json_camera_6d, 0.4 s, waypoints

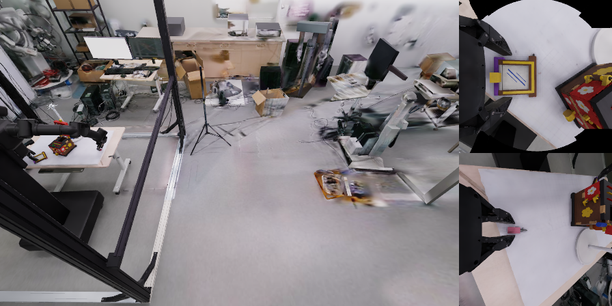R -1355 -51 2316, -49 48 73, 27 -72 64, 33. L -1952 53 2248, 19 51 84, 69 54 -48, 108. Camera 1713, 0 -67 -74
{"right": {"position": [-1.355, -0.051, 2.316], "rotation": [-0.830, -0.513, -0.220, 0.271, -0.715, 0.645], "gripper": 0.033}, "left": {"position": [-1.952, 0.053, 2.248], "rotation": [0.702, -0.669, 0.244, 0.686, 0.543, -0.484], "gripper": 0.108}}

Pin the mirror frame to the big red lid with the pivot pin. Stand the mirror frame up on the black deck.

{"right": {"position": [-1.360, -0.044, 2.324], "rotation": [-0.831, -0.511, -0.218, 0.266, -0.711, 0.651], "gripper": 0.030}, "left": {"position": [-1.950, 0.060, 2.255], "rotation": [0.696, -0.675, 0.246, 0.690, 0.534, -0.488], "gripper": 0.104}}
